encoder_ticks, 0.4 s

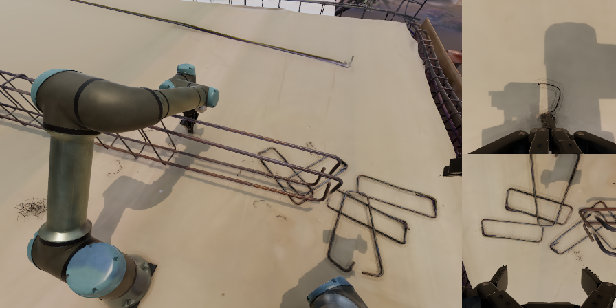R joints 46 -126 108 -94 -70 -41, 378 -405 418, 48 2 -88, -3 100 1, 87. L joints 85 -50 79 -108 -91 -86, 668 424 16, -21 0 -98, -97 14 20, 1. Camera 1 -1 800, 59 19 -79, 30 -95 0
2568,615,3282,979,1250,1578,87,3018,1480,2945,821,1011,1072,1

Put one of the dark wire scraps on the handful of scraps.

2568,615,3282,979,1250,1578,87,3018,1463,2932,851,1011,1072,0
